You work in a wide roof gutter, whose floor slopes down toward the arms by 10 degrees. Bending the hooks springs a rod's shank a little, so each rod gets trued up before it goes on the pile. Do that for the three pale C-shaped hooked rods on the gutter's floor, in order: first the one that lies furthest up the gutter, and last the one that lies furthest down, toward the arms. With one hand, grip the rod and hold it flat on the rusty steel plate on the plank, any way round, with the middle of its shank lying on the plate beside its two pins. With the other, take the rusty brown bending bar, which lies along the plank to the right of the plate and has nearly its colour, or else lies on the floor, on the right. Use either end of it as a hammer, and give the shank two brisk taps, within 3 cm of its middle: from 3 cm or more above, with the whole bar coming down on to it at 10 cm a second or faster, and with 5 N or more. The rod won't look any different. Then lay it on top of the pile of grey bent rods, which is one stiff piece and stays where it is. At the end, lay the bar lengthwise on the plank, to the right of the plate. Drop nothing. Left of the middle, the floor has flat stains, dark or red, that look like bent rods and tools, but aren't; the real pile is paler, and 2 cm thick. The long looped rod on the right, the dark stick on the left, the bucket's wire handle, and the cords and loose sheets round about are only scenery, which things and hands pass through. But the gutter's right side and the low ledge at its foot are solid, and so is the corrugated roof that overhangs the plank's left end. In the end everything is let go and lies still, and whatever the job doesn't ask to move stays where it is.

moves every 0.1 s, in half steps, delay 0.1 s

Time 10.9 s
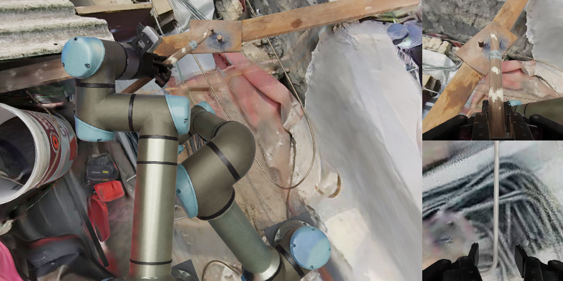C579 R449887340492598516498484599050 L480742346540587530563498422021

R498506499501500498460
R498502499500500500460
R499502498500500500464
R499502498500500500478
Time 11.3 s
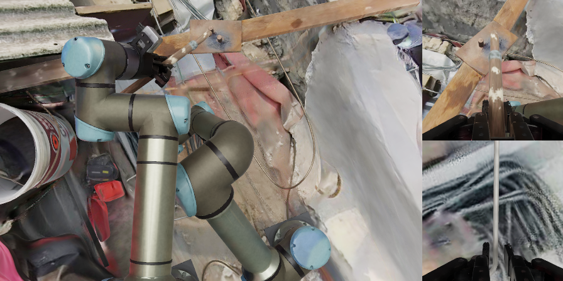C579 R449887340492598516498484599009 L480742346540587530563498422021

R502502499500500500490
R501502498498500499494
R501502498498500499494
R501502498498500499494
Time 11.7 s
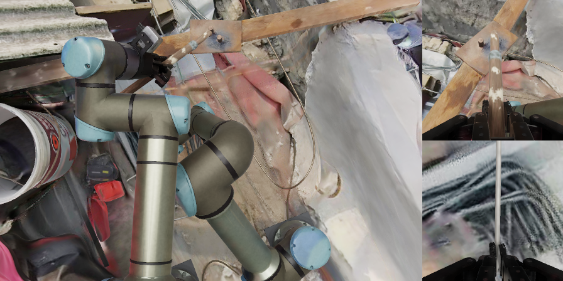C579 R449887340493599515498484599006 L480742346540587530563498422021

hold
hold
R501484496
R503468495
R518424488
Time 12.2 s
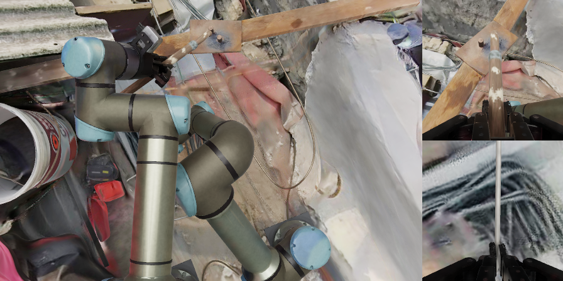C579 R450885340493599515498485599006 L480742346540587530563498422021

R528392487501498498494
R558370482
R578372485499496496494
R597374486497498495494
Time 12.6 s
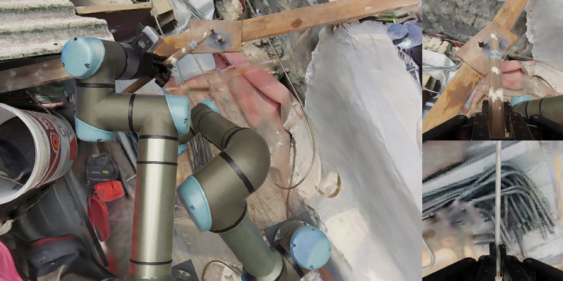C579 R459866336494599514496485599006 L480742346540587530563498422021

R598374489498498493494
R600374489498500493494
R598372490498500493494
R595370492497502495494
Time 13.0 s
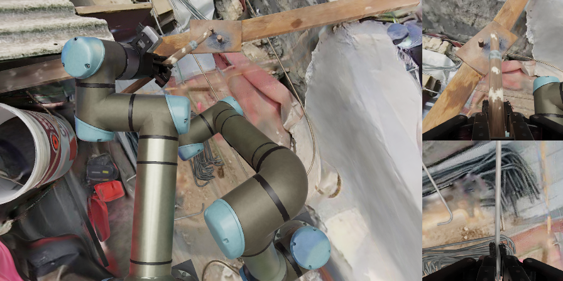C579 R476843334498599512495488599006 L480742346540587530563498422021

R595370494497502495494
R592370495498504493494
R589368499498504493494
R586364502500506494494
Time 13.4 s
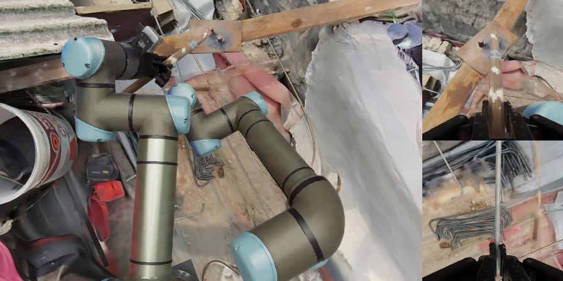C579 R493821333503600509496491599006 L480742346540587530563498422021

R586362502499508496494
R582360503497510495494
R579360506497510495494
R576358510497510495494
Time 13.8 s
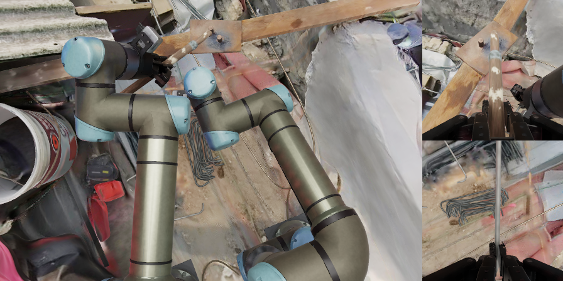C579 R508796333506600507501493600006 L480742346540587530563498422021

R574356509500512494494
R572354511500514494494
R569354514500516494494
R555370527501524496494
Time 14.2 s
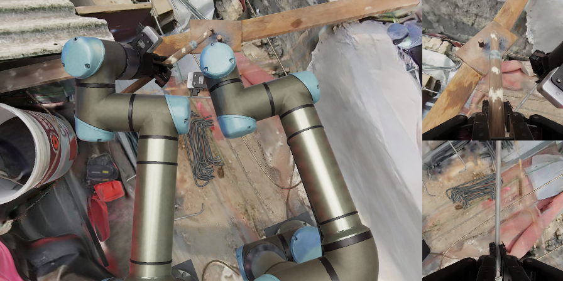C579 R521770335510599505509494599006 L480742346540587530563498422021

R540386535503532497494
R509428560504550499494
R486458577506562500494
R465492586508568502494
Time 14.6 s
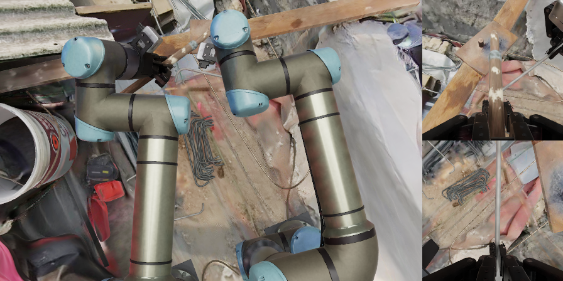C579 R524755344513599504536492593006 L480742346540587530563498422021

R460502581510564503494
R470522560506546502494
R480532544506532502494
R493534519502512501494
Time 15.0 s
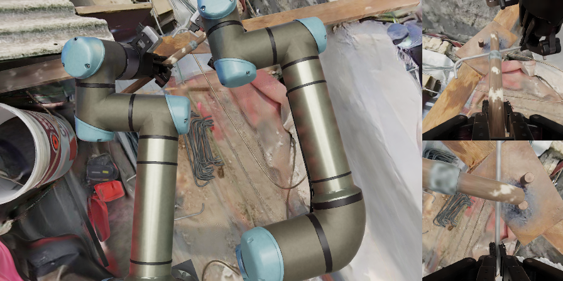C579 R519758356513599504563489577006 L480742346540587530563498422021

R498526508502506501494
R500512500
R500504500
hold
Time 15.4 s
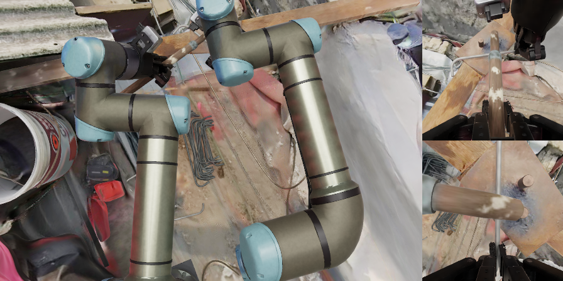C579 R519762357513599504565488575006 L480742346540587530563498422021

hold
L498502499
L498506501
L505570505
L514634510
L510580503
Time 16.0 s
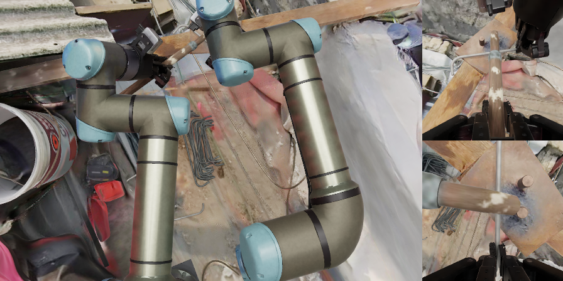C579 R519761357513599504565488575006 L480753347540586531563498423021

L499472498
L491414496
L491438496
L504540501
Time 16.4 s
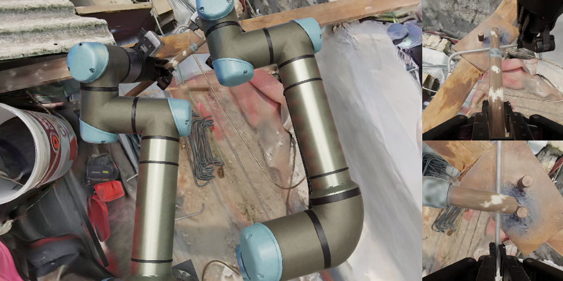C579 R519761357513599504565488575006 L480747346540587530563498422022

L513620507
L510578503
L498468499
R498486499 L493418496499500504490
